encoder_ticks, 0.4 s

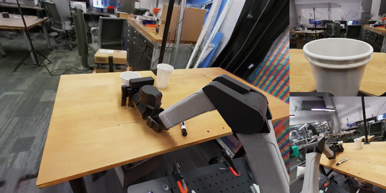R joints 29 131 75 57 22 -1, 565 242 18, 99 12 2, 12 -99 1, 71. Camera 27 395 393, 76 -33 -56, -32 -94 11
2381,3538,2901,2697,2303,2038,71

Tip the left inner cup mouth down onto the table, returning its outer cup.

2382,3540,2901,2707,2303,2037,64
